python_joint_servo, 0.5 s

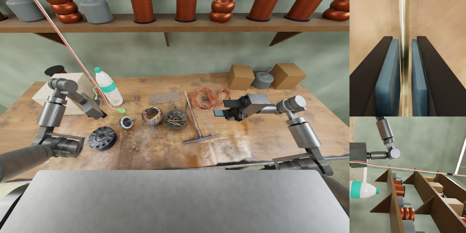R joints 131 -70 68 78 127 -78 9, 367 -187 274, -12 98 16, -15 -18 97, 68. L joints -126 -74 104 -84 -30 106 -147, 503 464 47, 14 -15 -98, 75 67 0, 5. Torso joints 229. Base. Head 0 54. Camera 77 1 633, 58 1 -82, 0 -100 -1
right.servo_j([2.281, -1.218, 1.189, 1.360, 2.210, -1.356, 0.154])
right.gripper.move(0.068)
left.servo_j([-2.191, -1.295, 1.810, -1.474, -0.521, 1.850, -2.566])
left.gripper.move(0.005)
torso.move(0.229)
base.move(0.000, 0.000, 0.000)
head.move(0.000, 0.950)

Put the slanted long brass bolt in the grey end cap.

left.servo_j([-2.321, -1.319, 1.762, -1.525, -0.522, 2.033, -2.590])
left.gripper.move(0.000)
base.move(0.000, 0.000, -0.001)
head.move(0.000, 0.948)
